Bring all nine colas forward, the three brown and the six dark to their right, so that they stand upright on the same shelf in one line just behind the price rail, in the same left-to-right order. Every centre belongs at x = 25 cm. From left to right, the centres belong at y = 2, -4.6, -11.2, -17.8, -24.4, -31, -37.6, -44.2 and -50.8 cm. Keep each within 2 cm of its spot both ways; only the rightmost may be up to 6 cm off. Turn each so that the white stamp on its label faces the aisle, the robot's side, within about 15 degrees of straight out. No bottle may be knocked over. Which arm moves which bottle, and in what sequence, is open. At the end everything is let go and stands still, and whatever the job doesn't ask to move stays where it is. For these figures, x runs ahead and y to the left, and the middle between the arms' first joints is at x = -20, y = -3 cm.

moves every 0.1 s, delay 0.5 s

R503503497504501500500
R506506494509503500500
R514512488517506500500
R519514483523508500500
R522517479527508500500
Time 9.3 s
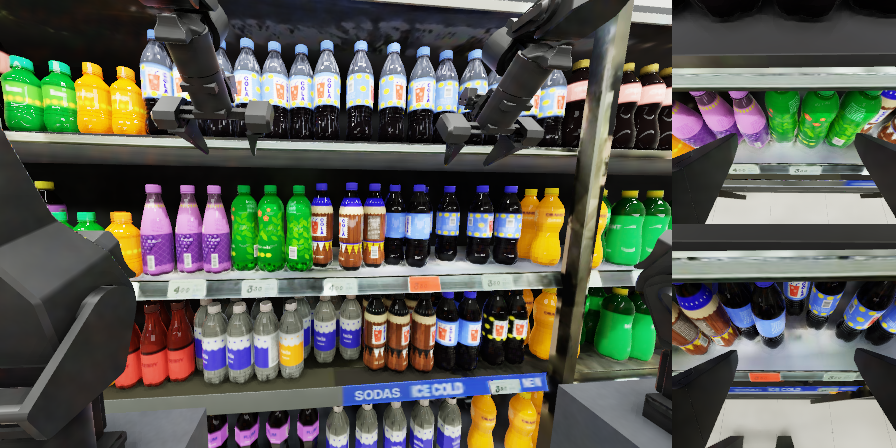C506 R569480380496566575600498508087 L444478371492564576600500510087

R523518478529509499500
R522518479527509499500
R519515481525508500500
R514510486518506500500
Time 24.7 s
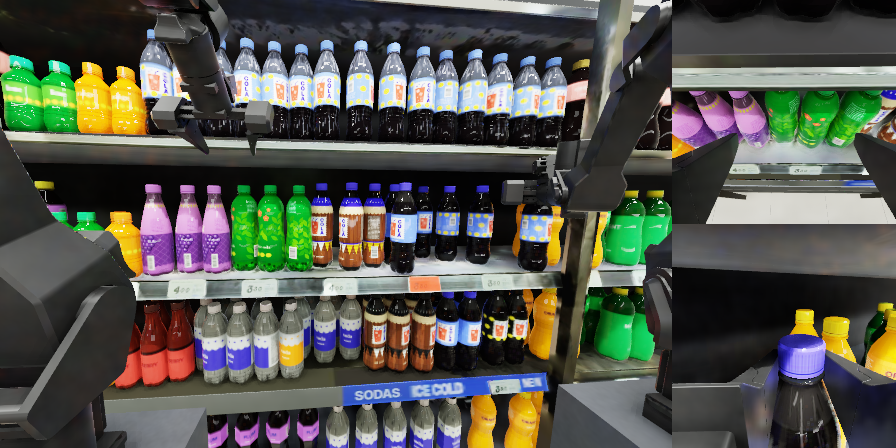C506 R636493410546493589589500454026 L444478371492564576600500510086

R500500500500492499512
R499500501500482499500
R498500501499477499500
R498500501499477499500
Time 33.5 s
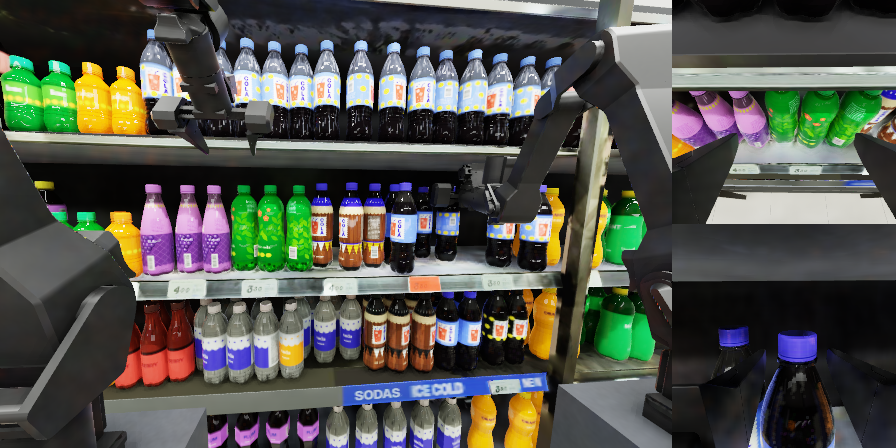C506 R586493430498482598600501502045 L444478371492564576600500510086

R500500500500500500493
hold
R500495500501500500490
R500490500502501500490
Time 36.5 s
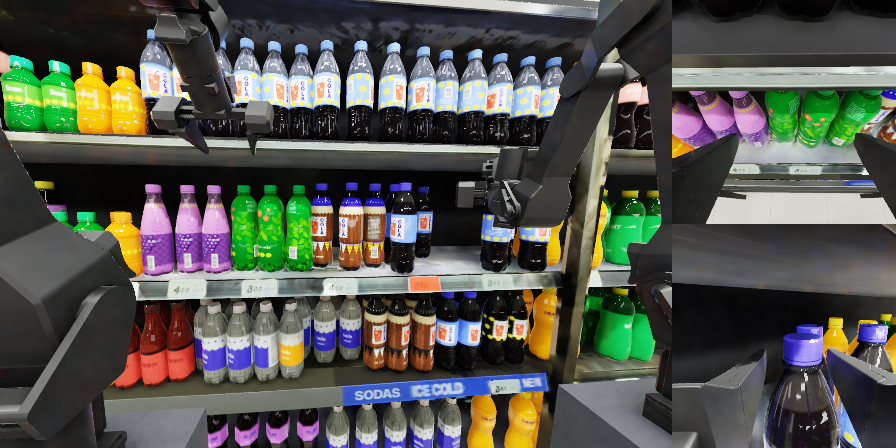C506 R605492404551482584586501449045 L444478371492564576600500510086

R473498543500494500500
R471499550499494500500
R472499545500494500500
R474500537500493500500
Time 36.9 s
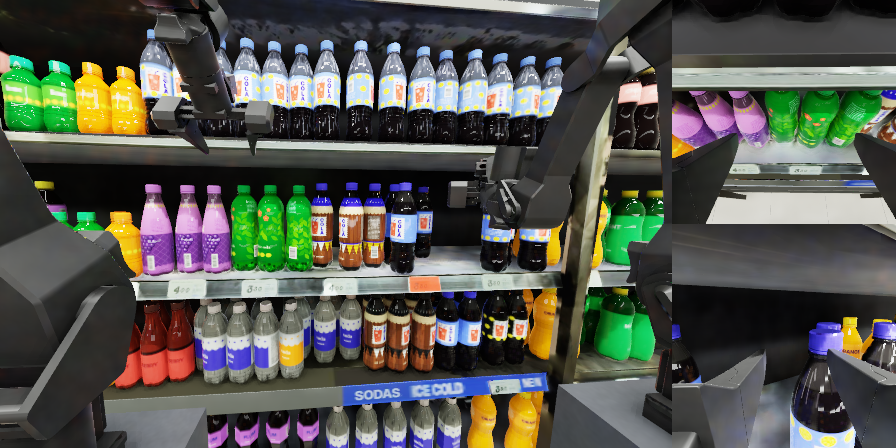C506 R596492403544481588590501455045 L444478371492564576600500510086

R479500528500485499500
R482500524500477498500
R481500515500472498500
R480500508500470498500
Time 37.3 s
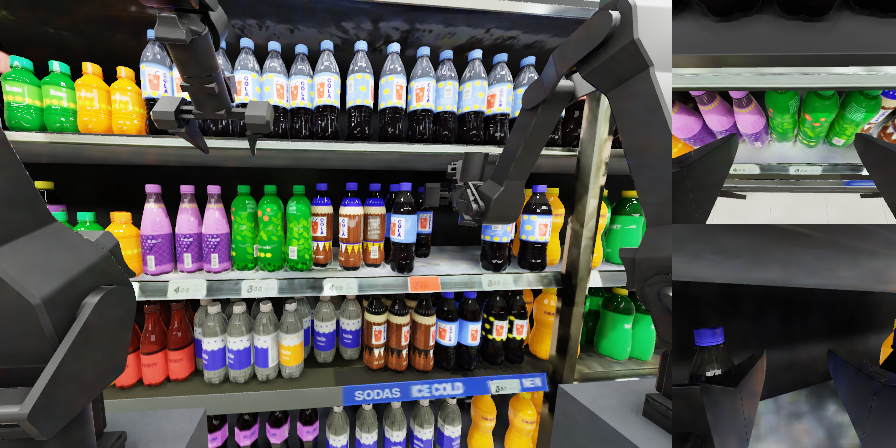C506 R585492420536482591593501463045 L444478371492564576600500510086

R483501502499476498500
R488501499499483499500
R495501499500493500500
hold
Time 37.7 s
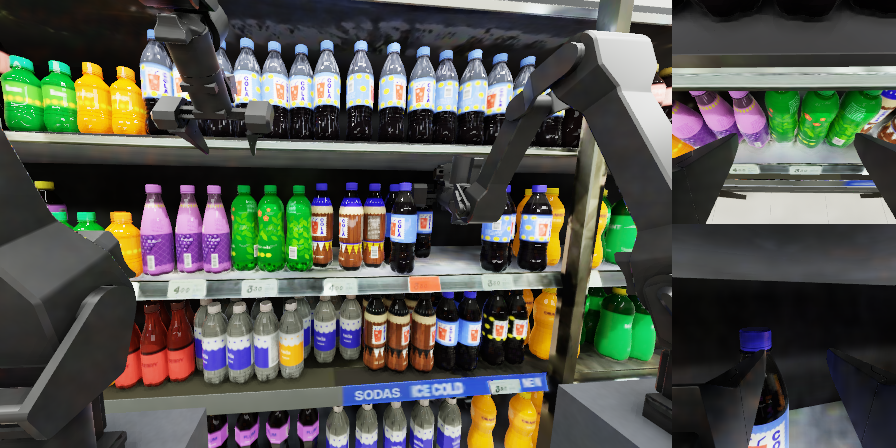C506 R576493431514481597599501486045 L444478371492564576600500510086

hold
hold
hold
R500501512
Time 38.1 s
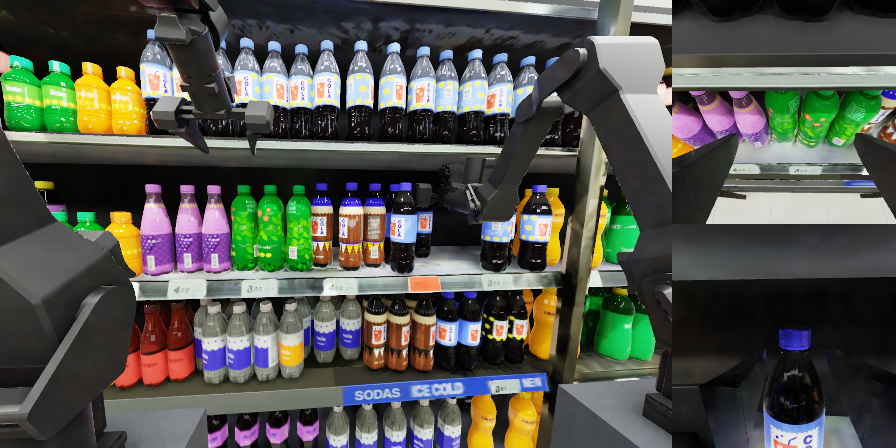C506 R570493432484482597599501516045 L444478371492564576600500510086

R500500524499499500500
R498498526
R495500522
R496500512500501500473
R498500505500501500473
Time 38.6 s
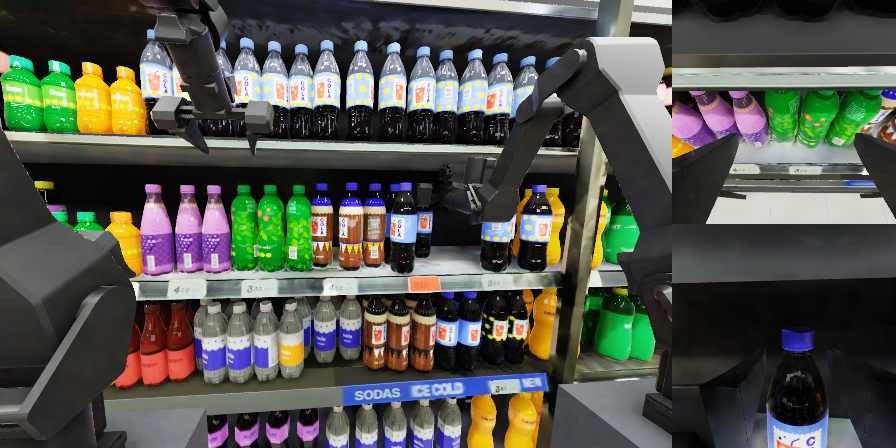C506 R570493433484481597599501517045 L444478371492564576600500510086

R500501501500500500485
R500500501500500500493
R500501500500500500493
R500500500500500500493
